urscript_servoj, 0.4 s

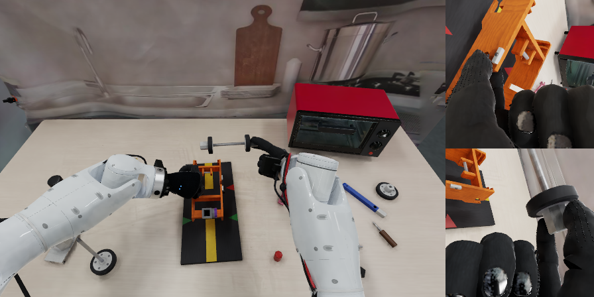R joints -79 -93 88 -96 23 56 -15, 575 -96 209, 77 56 30, -35 -2 94, 19, tips -2 -141 191, 4 -169 185, -4 -127 90, 6 -125 86, 10 -127 69. L joints 47 -54 -27 -72 132 -16 44, 514 86 79, 56 5 -83, 7 -100 -1, 2, tips -11 155 183, -12 157 173, -11 134 94, -1 132 79, 10 126 67. Camera 93 -15 699, 68 1 -73, 0 -100 -2
servoj([-1.3811, -1.6249, 1.5401, -1.6730, 0.4040, 0.9788, -0.2574]) # right
rq_move(201) # right
set_thumb([-0.002, -0.141, 0.191]) # right
set_index([0.004, -0.169, 0.185]) # right
set_middle([-0.004, -0.127, 0.090]) # right
set_ring([0.006, -0.125, 0.086]) # right
set_little([0.010, -0.127, 0.069]) # right
servoj([0.8198, -0.9438, -0.4644, -1.2522, 2.3095, -0.2789, 0.7755]) # left
rq_move(248) # left
set_thumb([-0.011, 0.155, 0.183]) # left
set_index([-0.012, 0.157, 0.173]) # left
set_middle([-0.011, 0.134, 0.094]) # left
set_ring([-0.001, 0.132, 0.079]) # left
set_little([0.010, 0.126, 0.067]) # left

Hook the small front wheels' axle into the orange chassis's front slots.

servoj([-1.3905, -1.5961, 1.4912, -1.6413, 0.4654, 0.9171, -0.3054]) # right
rq_move(255) # right
set_index([0.004, -0.170, 0.186]) # right
servoj([0.9823, -0.7688, -0.4764, -1.5985, 2.3700, -0.1773, 0.5678]) # left
rq_move(255) # left
set_thumb([-0.011, 0.156, 0.182]) # left
